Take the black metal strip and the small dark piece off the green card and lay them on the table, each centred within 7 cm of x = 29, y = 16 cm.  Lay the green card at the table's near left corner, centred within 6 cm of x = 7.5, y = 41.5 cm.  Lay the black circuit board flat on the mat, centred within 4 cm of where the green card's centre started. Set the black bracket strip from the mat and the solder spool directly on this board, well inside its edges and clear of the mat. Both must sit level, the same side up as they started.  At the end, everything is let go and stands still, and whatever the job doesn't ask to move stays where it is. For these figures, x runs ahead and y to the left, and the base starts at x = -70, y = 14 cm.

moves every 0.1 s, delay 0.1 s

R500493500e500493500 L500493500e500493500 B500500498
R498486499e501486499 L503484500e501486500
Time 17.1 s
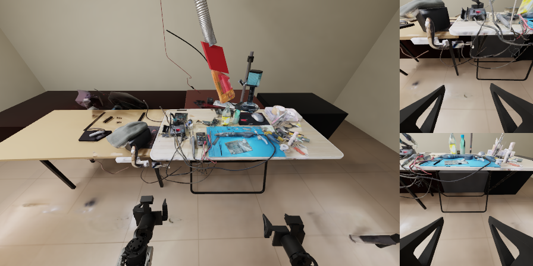C539 R579657307502536593600499499089e572634148 L448662323495540591600501505089e460646166 E500538

R498480499e501479499 L503478500e501480500
R498477500e501477500 L502476500e501478500
R498476500e501477500 L502476500e501477500
R498476500e501477499 L501475500e501477500
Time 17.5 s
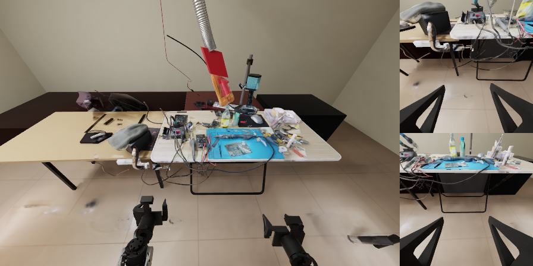C539 R579656308502537593600499499089e572632148 L448660324495540591600501505089e460645166 E500538

R498477500e501477499 L501475500e501477500
R498477499e501477499 L502475500e501477500
R499477499e500477499 L502475501e501477500
R499477500e500477500 L502475501e501477500
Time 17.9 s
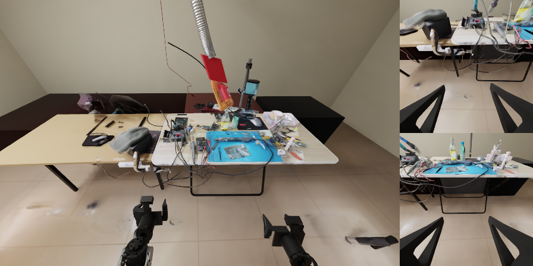C539 R581654307502537593600499499089e575630148 L450658323495540591600501505089e463642165 E500538

R499477500e500477500 L501476500e500477500
R499476500e501477500 L501476500e500477500
R499477500e501477499 L501476500e500477500
R499477500e501477500 L501476500e501477500
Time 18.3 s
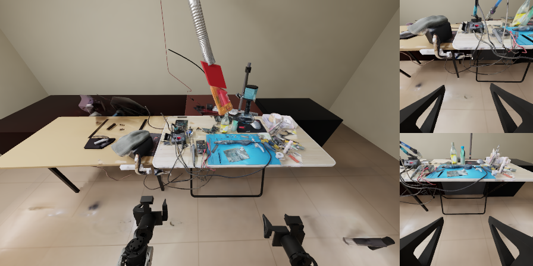C539 R580655307501537593600499499089e575631148 L450659323494540591600501506089e463644165 E500538

R499477499e500477499 L501476500e501477500
R499476499e500477499 L501476500e501477500
R498476500e500477500 L501476500e500477500
R498477500e500477500 L501476500e500477500
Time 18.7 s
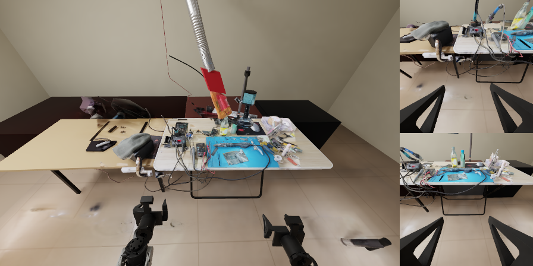C538 R580653308502537593600499498089e572629149 L450657326496540591600501504089e460642168 E500538

R499477500e501477500 L501476500e500477500
R499477500e501477500 L501476500e500477500
R499477500e501477500 L501476500e501477500
R499476499e500477499 L500476500e500477500
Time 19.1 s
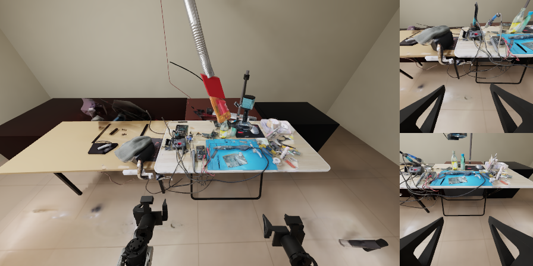C539 R579656306502537593600499499089e573633146 L449660322495540591600501505089e461645164 E500538

R499476499e500477499 L500477500e500477500
R499477500e500477500 L500477501e500477500
R499477500e500477500 L500477500e500477500
R499477500e500477500 L500477500e500477500
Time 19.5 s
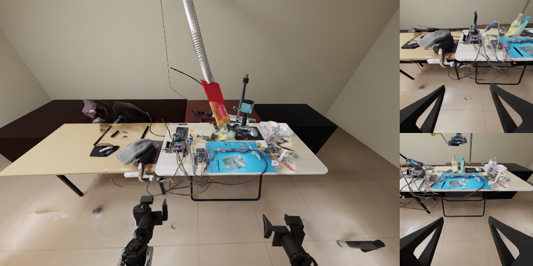C539 R580657306502537593600499499089e573633147 L450661323495540591600501505089e461646165 E500538

R499477500e500477500 L500477500e500477500
R499477500e500477500 L500478500e501478500
R499484500e500484500 L500485500e501485500
R499491500e500491500 L500492500e500492500
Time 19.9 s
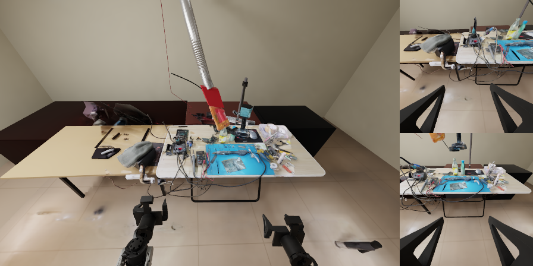C538 R580661310501537593600499499089e574638150 L449665326494540591600501505089e462650168 E500538

R500496500e500496500 L500497500e500497500
R500498500e501498500 Le500498500
Re500498500 Le500498500
hold
hold
hold
L501498500
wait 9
R500498500 B505502500
B509505499
B513507499
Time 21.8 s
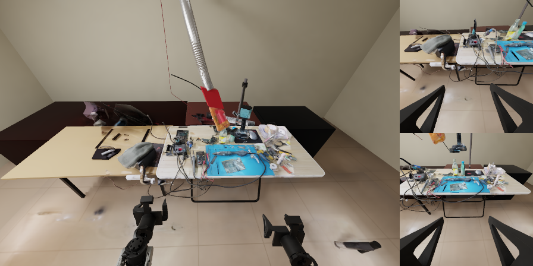C539 R579654309501537593600499499089e573631150 L448658325494540591600501505089e461643168 E500538

B516509500
B517510500
B518510500
B518510500
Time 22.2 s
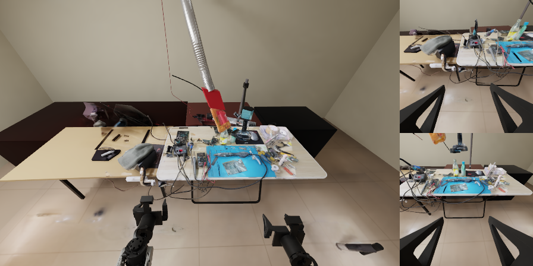C539 R581659308501537593600499499089e575636149 L450663324495540591600501505089e463648167 E500538

B518510500
B518510500
B518510500
B518510500
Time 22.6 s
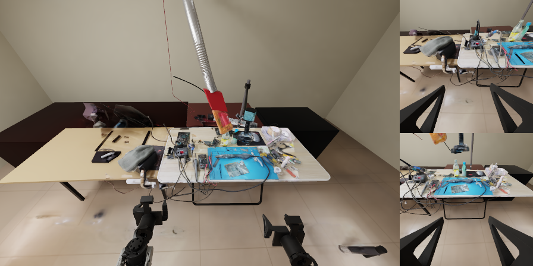C538 R583660307501537593600499499089e577637148 L452664323495540591600501505089e465649166 E500538

B518510500
B518510500
B517510500
B517510500
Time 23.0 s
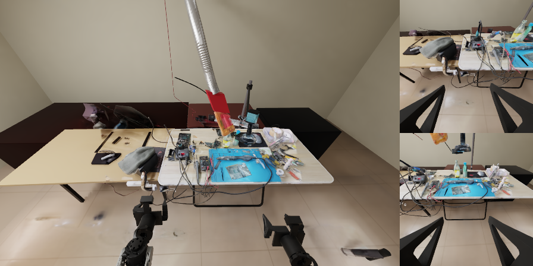C539 R575654310501537593600499499089e569630150 L444658325494540591600501506089e457643168 E500538

B517510500
B518510500
B518510500
B518511500
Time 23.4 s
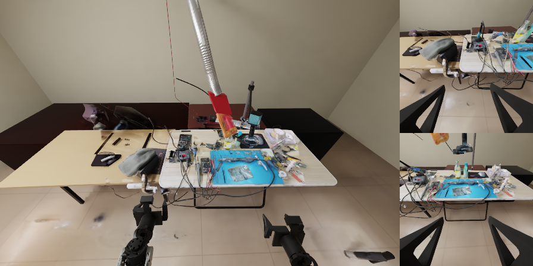C538 R580659308501537593600499499089e575635148 L450662324494540591600501506089e463647166 E500538

B518511500
B518511500
B518510500
B518510500
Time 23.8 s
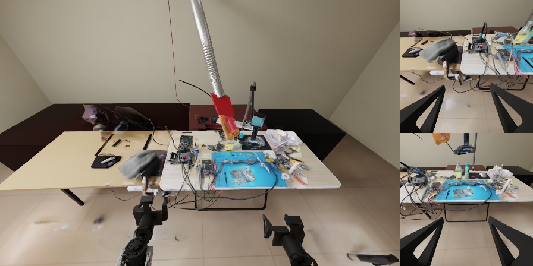C538 R576658305503537593600499497089e567634146 L446662323496540591600501504089e456647165 E500538

B518510500
B517510500
B517510500
B517510500
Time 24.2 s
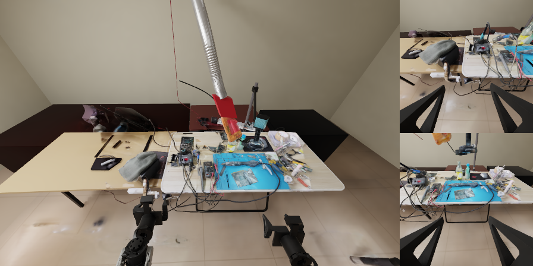C539 R578657306502537593600499498089e570634147 L448661324496540591600501504089e458646166 E500538

B518510500
B518510500
B518510500
B518510500
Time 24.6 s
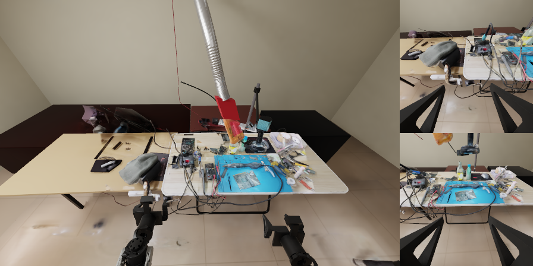C539 R579661307502537593600499498089e572637147 L449665323495540591600501505089e460650166 E500538

B518510500
B518510500
B518510500
B517511500
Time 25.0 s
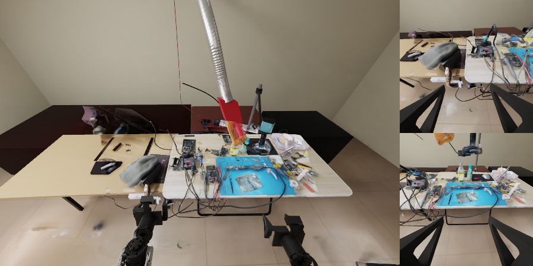C539 R582656313501537593600499499089e577632153 L452660329494540591600501506089e465645171 E500538

B517511500
B517511500
B518510500
B518510500
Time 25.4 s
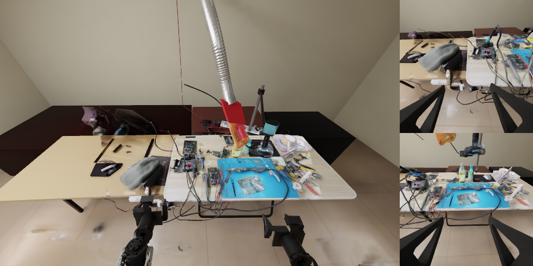C538 R580655306502537593600499499089e573632146 L449659322495540591600501505089e461644164 E500538

B518510500
B518510500
B518510500
B518510500
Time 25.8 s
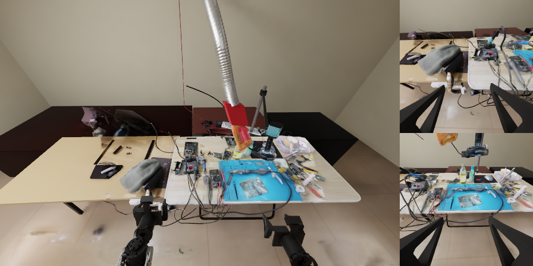C539 R580658307501537593600499499089e574634147 L450662323494540591600501506089e462646165 E500538

B518510500
B517510500
B517510500
B517510500
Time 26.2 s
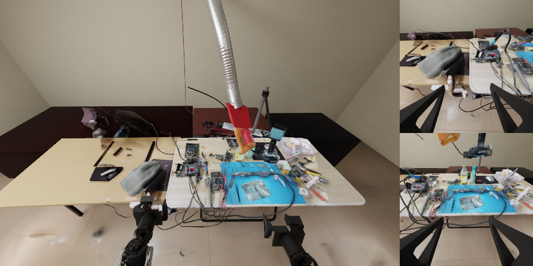C539 R579658311502537593600499499089e572635151 L449662327495540591600501505089e461647170 E500538

B518510500
B518510500
B518510500
B518510500
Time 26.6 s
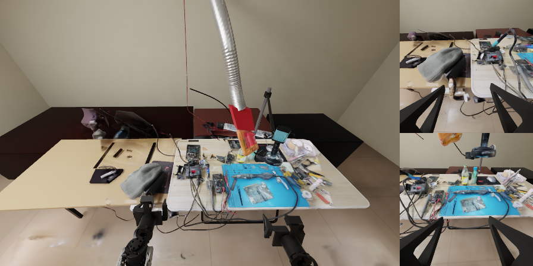C538 R580657310501537593600499499089e575633150 L450660325494540591600501506089e463645167 E500538

B518510500
B518511500
B518511500
B518511500
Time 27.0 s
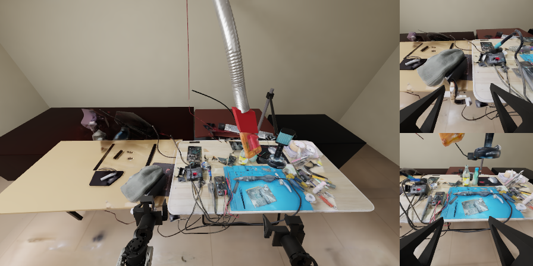C538 R580652312501537593600499499089e574628153 L450656328494540591600501506089e462641170 E500538

B518510500
B517510500
B517510500
B517510500
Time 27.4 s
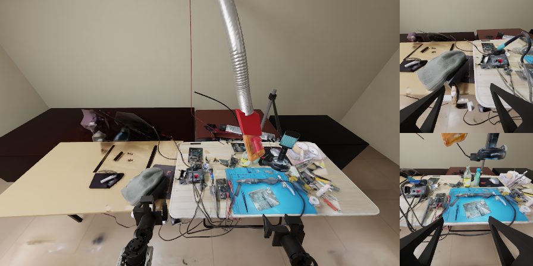C539 R579662305502537593600499499089e573638145 L449665321495540591600501505089e461650163 E500538

B518510500
B518510500
B518510500
B518510500
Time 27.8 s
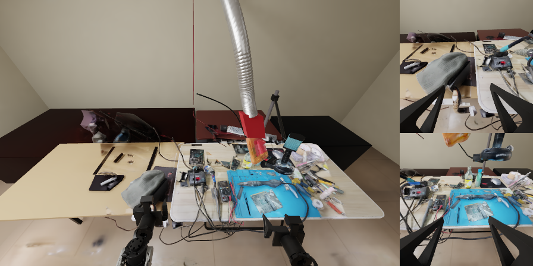C539 R578657308502537593600499498089e571633149 L447661325495540591600501505089e459646167 E500538

B518510500
B518510500
B518510500
B518510500
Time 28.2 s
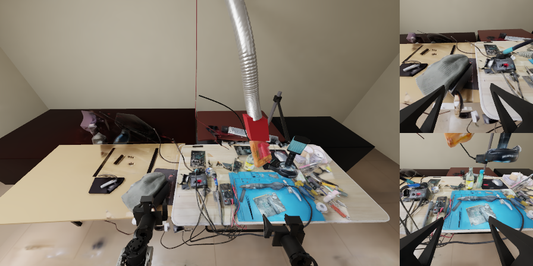C539 R581655304502537593600499499089e574631145 L451659320495540591600501505089e463644163 E500538

B517510500
B517511500
B517511500
B518510500
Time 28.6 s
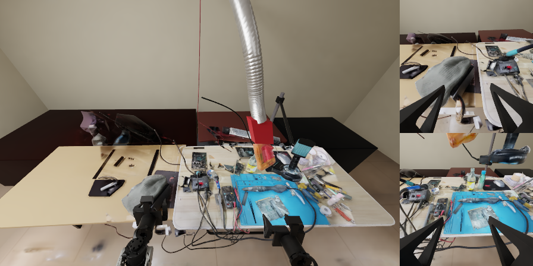C539 R579656307502537593600499498089e571632147 L448660324496540591600501504089e459645166 E500538

B518510500
B518510500
B518510500
B513508500
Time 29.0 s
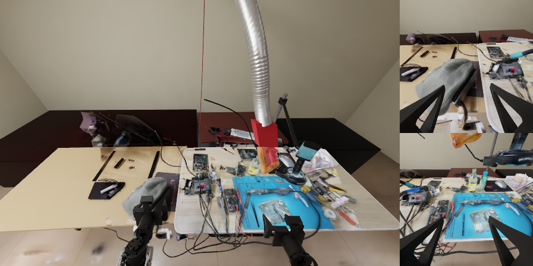C539 R582654309502537593600499498089e576631149 L452658326495540591600501505089e464643167 E500538

B509506500
B505503500
hold
hold
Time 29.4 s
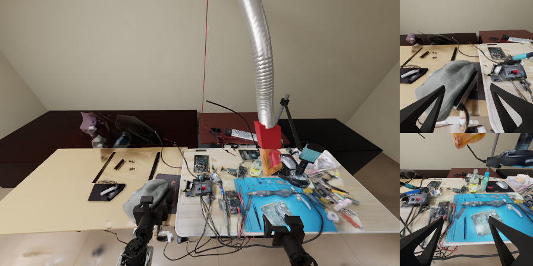C539 R580660310501537593600499499089e574637150 L449664326494540591600501505089e462649168 E500538

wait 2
R500499500e501499500
R500501501499499500500e504499501
R499504503e508501503
R498507504498497501500e513502505
R497511506497496501500e518503507
R497513507497496501500e522503509
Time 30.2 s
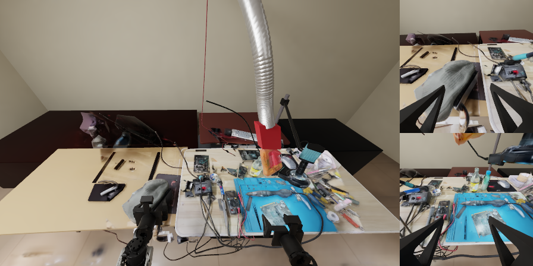C539 R579662310499538592600500501089e577637151 L449664326494540591600501505089e462649168 E500538

R498514508497495501500e525504511
R500517508496495500500e528504512
R501518509495494500500e530504514
R501519510494494500500e533503517
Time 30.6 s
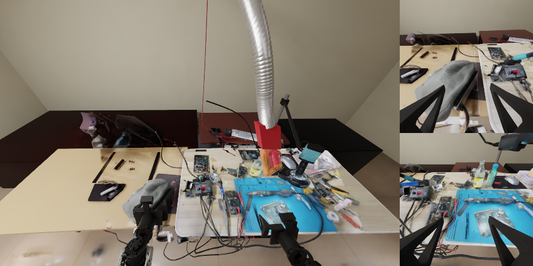C539 R579668313494542591600501506089e585639155 L449664326494540591600501505089e462649168 E500538

R504520511494494500500e535503518
R506520511494494500500e536501519
R509521510493494499500e537500520
R511520510493494499500e538498522
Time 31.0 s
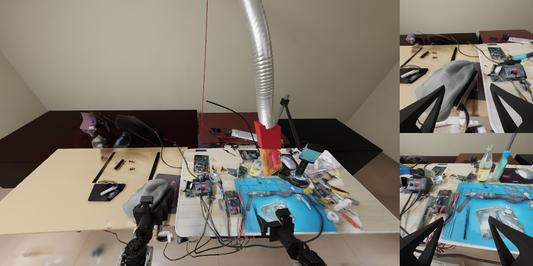C539 R580677316487550586599503514089e597640162 L449664326494540591600501505089e462649168 E500538

R514519511493495498500e538497523
R517519511493496498500e538495524
R519517511493496498500e537494524
R523515511493496497500e536492524
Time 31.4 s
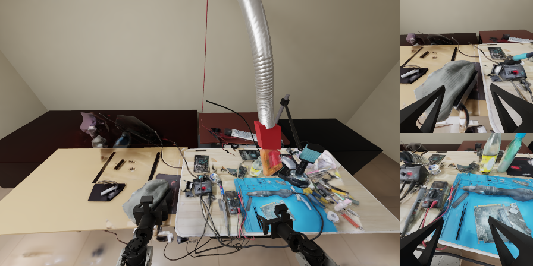C539 R585687320481559578598504521089e613640171 L449664326494540591600501505089e462649168 E500538

R525514512493497497500e535491524
R525512512494497497500e533490524
R527510511494498497500e531488523
R528508510494498497500e530487522
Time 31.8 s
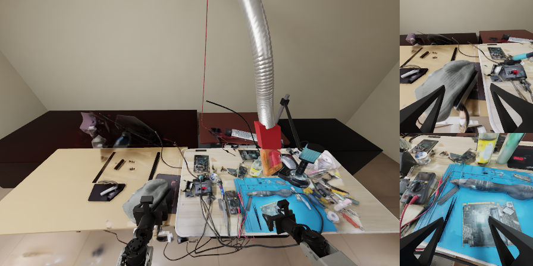C539 R594693325480567572597503524089e625637180 L449664326494540591600501505089e462649168 E500538

R527506510494498496500e527487521
R526504509495499497500e524487519
R524501509496500498500e521488517
R523501508496500497500e519488515
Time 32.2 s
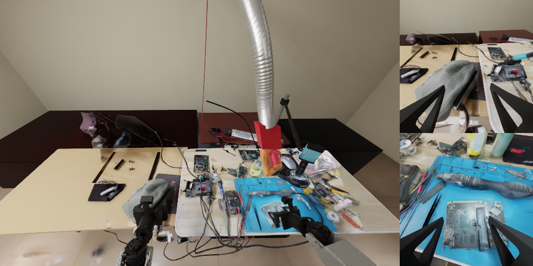C539 R603696328481572566597502525089e634633187 L449664326494540591600501505089e462649168 E500538

R520500507496499497500e516489513
R516499505497499498500e513491510
R512499504e509493507
R507499502e505495504
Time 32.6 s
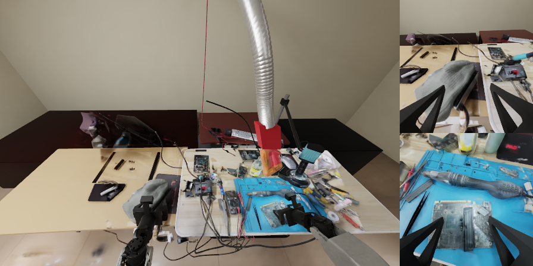C539 R611697331483576563597500526089e641630193 L449664326494540591600501505089e462649168 E500538

R502499501e502497502
hold
hold
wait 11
R500503499499501500460
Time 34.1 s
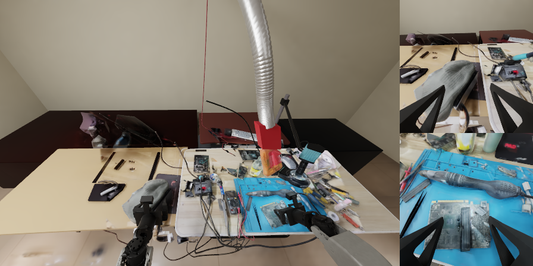C539 R612697331483577562597500526089e642629194 L449664326494540591600501505089e462649168 E500538

R500507499499501500460
R500510500500500500467
R501511500500500500488
R501510500
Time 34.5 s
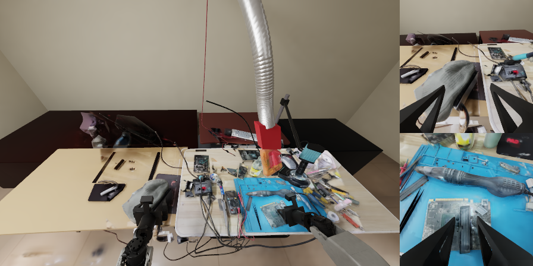C539 R612700331484578561597500526042e641629194 L449664326494540591600501505089e462649168 E500538

R500508500
R499504500
hold
hold
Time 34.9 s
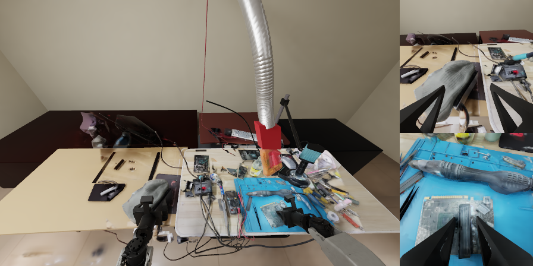C539 R613703330484578561597501525041e641630195 L449664326494540591600501505089e462649168 E500538

R500498501
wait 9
R500498500501500500460
R500498500500500500460
R500499499500500500474
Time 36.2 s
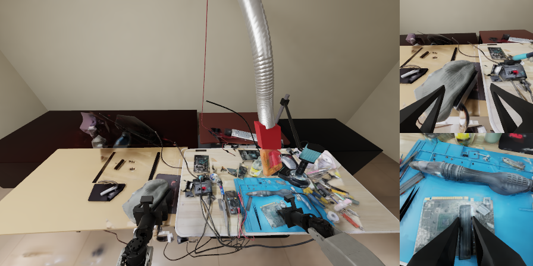C539 R612703331483577562597500525017e640630195 L449664326494540591600501505089e462649168 E500538

R500499499500500500493
hold
hold
hold
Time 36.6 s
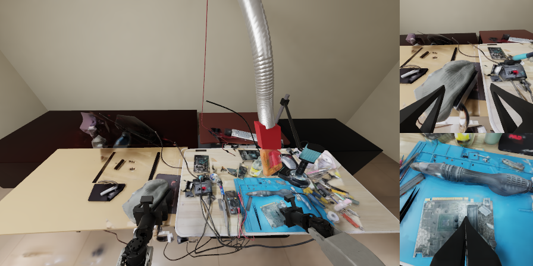C539 R612703331483577562597501525000e640630194 L449664326494540591600501505089e462649168 E500538

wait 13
R500494500
R500490500
R501488499500501500540
R503487501500503500540
R505491500500505500533
R505495499500507500512
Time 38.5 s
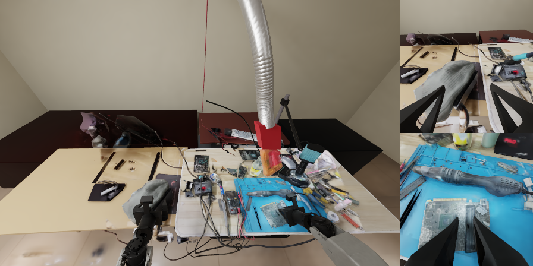C539 R614699331486577562597499523035e640630193 L449664326494540591600501505089e462649168 E500538

R504499498499507501500
R502500498499506501500e495502497
R501499500500503501500e500498499
R500498500
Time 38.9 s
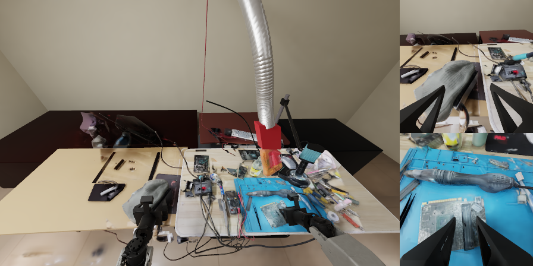C539 R615699331491577563599500514041e637632192 L449664326494540591600501505089e462649168 E500538

R500497500
R500498500
hold
R500498500
R500497500
R500498500
hold
hold
R500498500
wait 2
R500499500500498500500
R501500501500496500500
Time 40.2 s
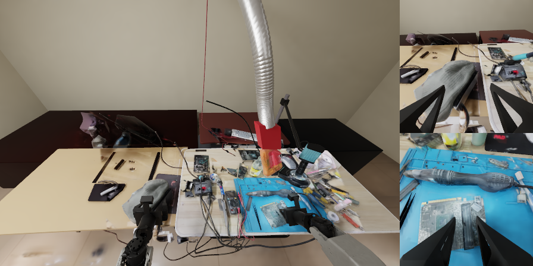C539 R616700330491577563599500514041e638632192 L449664326494540591600501505089e462649168 E500538

R504501501500495499500
R503503501500494499500
R502506500500496499500
R502507501500497499500
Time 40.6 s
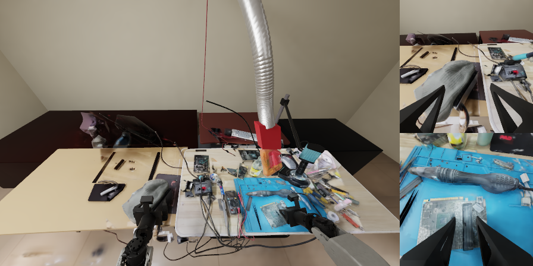C539 R615700330486577562598501521041e641629193 L449664326494540591600501505089e462649168 E500538

R501508501e503497505
R500509501
R502504501
R502501501
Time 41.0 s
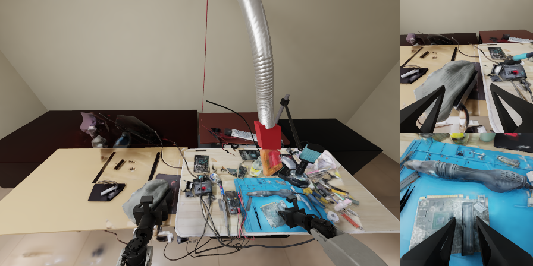C539 R615704331485577562597501523041e642629194 L449664326494540591600501505089e462649168 E500538

hold
hold
hold
hold
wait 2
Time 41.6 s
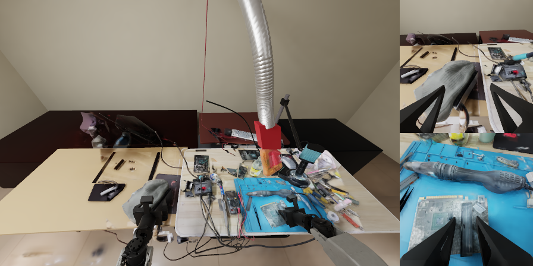C539 R615704331485576563597501523041e642629195 L449664326494540591600501505089e462649168 E500538

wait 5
R500499500500500500495
R500498500500500500495
R501499500500500500493
R502498500500500500493
R501498500500500500493
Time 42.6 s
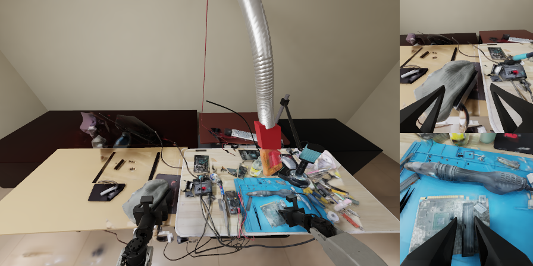C539 R615704331484576563597501523035e642629195 L449664326494540591600501505089e462649168 E500538

R501498500500500500493
R501498500500500500493
R501498500500500500493
R501498500500500500493
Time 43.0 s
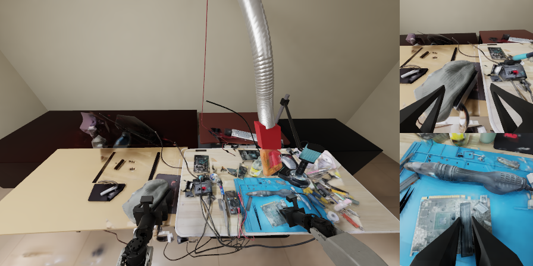C539 R615704331484576563597501524023e642629195 L449664326494540591600501505089e462649168 E500538

R500499500500500500495
R500499500500500500495
R500498500500500500507
hold
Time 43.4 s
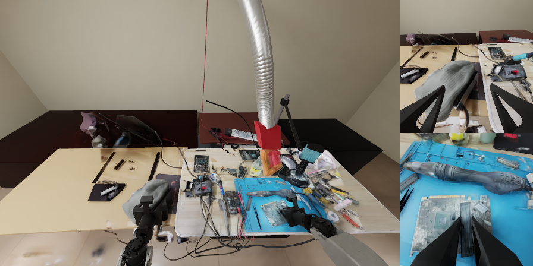C539 R615704331484576563597501524022e642629195 L449664326494540591600501505089e462649168 E500538

hold
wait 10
R500493500
R500486500
R498477500
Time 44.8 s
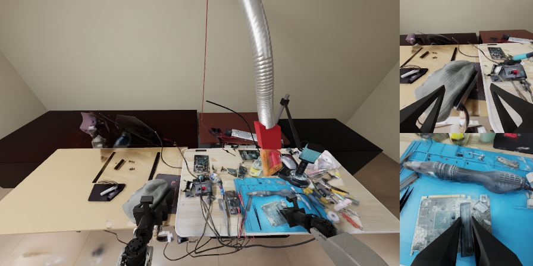C539 R616703331485577562597500523022e643629195 L449664326494540591600501505089e462649168 E500538

R498467502
R493467505
R490472506502500501500
R483479510503502501500
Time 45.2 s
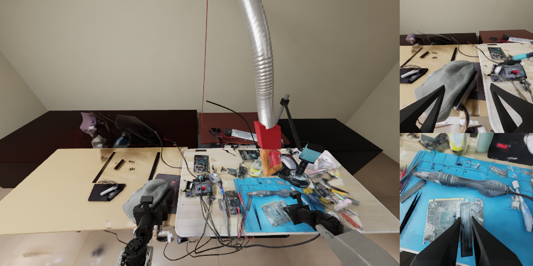C539 R617695331486577562597499523022e645626194 L449664326494540591600501505089e462649168 E500538

R475482513503503502500
R464488519504503503500e485516512
R458488525506504503500e482519517
R458490527506504502500
